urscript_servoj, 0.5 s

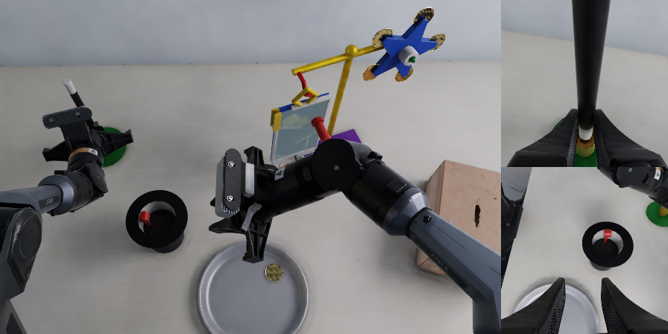R joints 33 97 -77 45 53 -74, 251 56 238, -1 71 -71, 100 1 0, 32. L joints -3 118 -53 -31 -31 18, 494 336 88, 83 23 -51, 27 -96 0, 13. Camera 2 -2 862, 47 2 -88, 2 -100 -1
servoj([0.5789, 1.7017, -1.3391, 0.7911, 0.9289, -1.2915]) # right
rq_move(173) # right
servoj([-0.0578, 2.0519, -0.9263, -0.5465, -0.5352, 0.3061]) # left
rq_move(221) # left

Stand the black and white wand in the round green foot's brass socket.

rq_move(172) # right
servoj([-0.0590, 2.0728, -0.9266, -0.5491, -0.5340, 0.3078]) # left
rq_move(255) # left
